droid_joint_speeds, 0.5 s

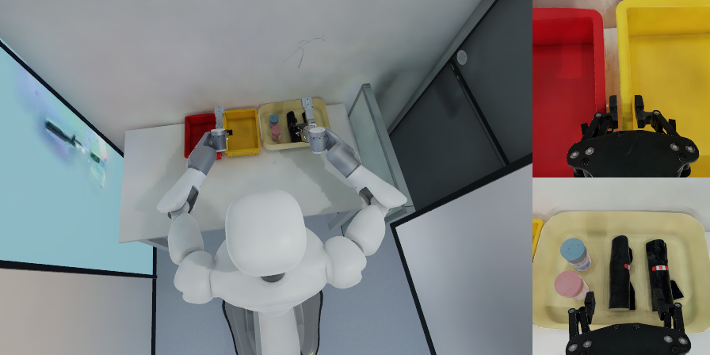R joints 70 44 -67 -88 103 41 -46, 636 -206 187, 74 8 -67, 10 -99 0, 69. L joints -74 17 77 -49 -98 38 36, 707 160 72, 64 0 -77, 0 -100 0, 19. Camera -38 6 1242, 37 -3 -93, -10 -99 -1

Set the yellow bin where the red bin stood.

[0.00, 0.00, 0.00, 0.00, 0.00, 0.00, 0.00, 0.00, -0.05, 0.25, -0.16, -0.54, -0.26, 0.12, 0.43, 0.61]
